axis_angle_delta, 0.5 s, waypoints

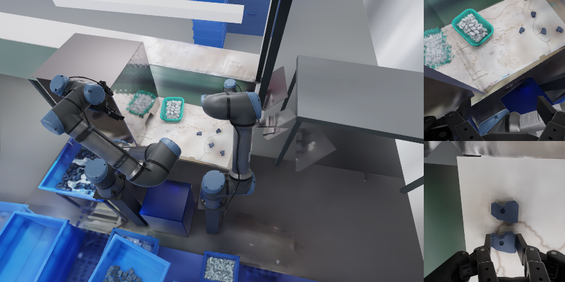R 597 -347 21, 0 0 -100, -98 19 0, 35. L 221 192 415, 35 -29 -89, -63 -78 1, 87. Camera -462 -342 1250, 56 6 -83, 10 -99 0

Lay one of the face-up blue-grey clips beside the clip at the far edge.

right position: -0.5 0.0 0.6; rotation: 0.00 0.01 1.00 0.9; gripper: 5.6
left position: 0.0 0.0 0.0; gripper: 8.8
